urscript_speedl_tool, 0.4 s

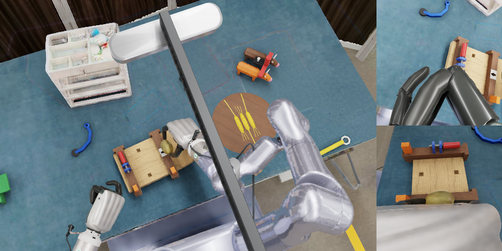R -60 1170 373, -59 76 -27, -39 2 92, 44, tips -15 94 120, -32 125 144, -31 74 86, -43 74 67, -58 71 57. L -236 1111 233, -16 79 59, 72 -32 61, 27, tips 20 96 117, 44 115 141, 34 77 77, 47 83 63, 62 81 51. Camera 1262, 0 94 35, 100 0 0

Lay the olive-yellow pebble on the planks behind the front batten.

speedl(in_tool([0.063, -0.001, 0.060, 0.03, -0.01, -0.11]), a=5) # right
rq_move(255) # right
set_thumb([0.000, 0.000, 0.000]) # right
set_index([0.000, 0.000, 0.000]) # right
set_middle([0.000, 0.000, 0.000]) # right
set_ring([0.000, 0.000, 0.000]) # right
set_little([0.000, 0.000, 0.000]) # right
speedl(in_tool([0.000, 0.000, 0.000, 0.00, 0.00, 0.00]), a=5) # left
rq_move(172) # left
set_thumb([0.000, 0.000, 0.000]) # left
set_index([0.000, 0.000, 0.000]) # left
set_middle([0.000, 0.000, 0.000]) # left
set_ring([0.000, 0.000, 0.000]) # left
set_little([0.000, 0.000, 0.000]) # left
